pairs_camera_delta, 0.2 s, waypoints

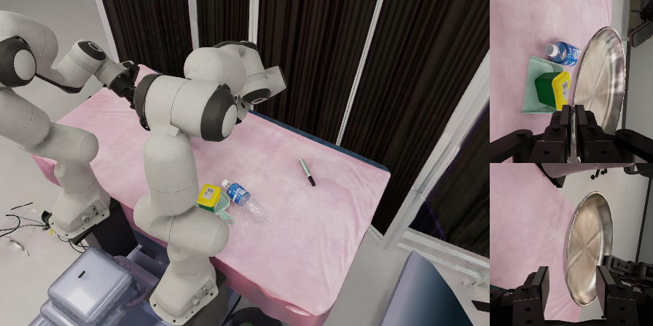R -167 -168 1284, -87 31 38, -49 -58 -65, 36. L -339 -186 1330, 73 68 9, 43 -36 -83, 4. Camera 1160, 0 -65 -76

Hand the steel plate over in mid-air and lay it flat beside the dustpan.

R: position x=-18 y=+8 z=+12 rotation rx=+0.1 ry=+1.1 rz=+0.7 grip=+1 | L: position x=-1 y=+0 z=+0 rotation rx=-0.1 ry=+0.1 rz=+0.1 grip=-4
